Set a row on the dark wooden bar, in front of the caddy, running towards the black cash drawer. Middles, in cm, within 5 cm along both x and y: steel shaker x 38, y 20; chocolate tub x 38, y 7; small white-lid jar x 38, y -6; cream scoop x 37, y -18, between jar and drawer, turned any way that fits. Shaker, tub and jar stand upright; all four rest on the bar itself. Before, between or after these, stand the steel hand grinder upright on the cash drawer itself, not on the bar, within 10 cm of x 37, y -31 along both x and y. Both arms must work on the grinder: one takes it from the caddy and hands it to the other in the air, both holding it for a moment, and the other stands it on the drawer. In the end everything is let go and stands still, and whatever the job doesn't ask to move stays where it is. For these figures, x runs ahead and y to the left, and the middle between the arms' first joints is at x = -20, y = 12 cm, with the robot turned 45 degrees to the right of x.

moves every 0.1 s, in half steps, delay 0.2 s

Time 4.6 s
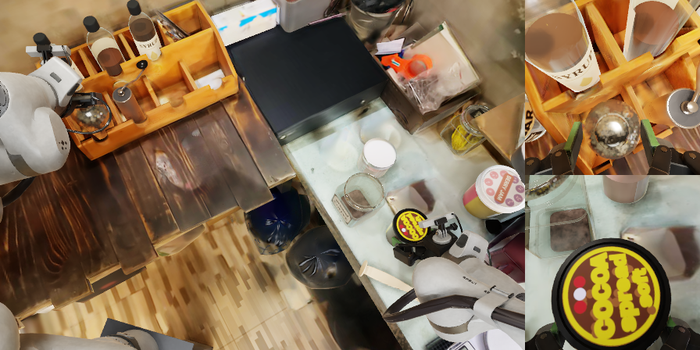C567 R598751312477576561593500536090e627629200 L390695380496583556600500508068e412600241

R500498500500500500460 L498498501500500500460
R500498500500500500460 L498498501500500500460
R500498500500500500460 L500498500500500500460
R500496500500500500460 L502498499500500500461
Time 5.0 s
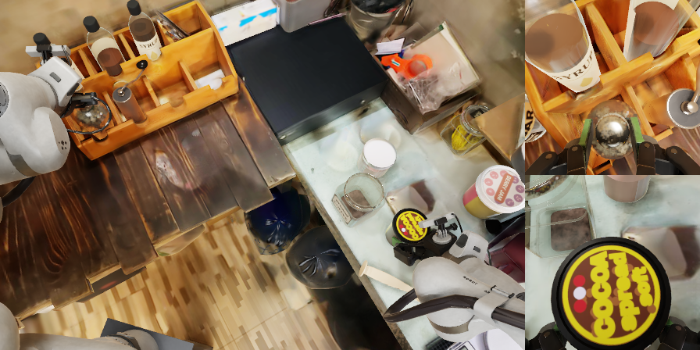C567 R598752312476576561593500536086e626629200 L390695381496583556600500508042e412600240

R498466492 L502476499500500500461
R496434487 L502454499500500500461
R490414468 L500418500
R484416457 L497402497
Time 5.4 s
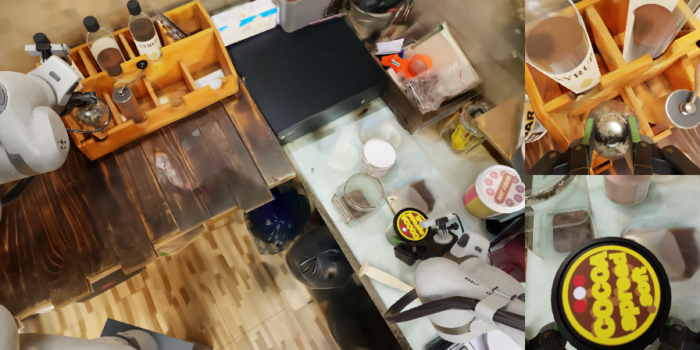C567 R598748312476576561593500536086e624626197 L390693381496583556600500508039e412600239

R487450473 L497410499
R498482492 L499430498
R499500509 L498468501
R499496509 L498490501
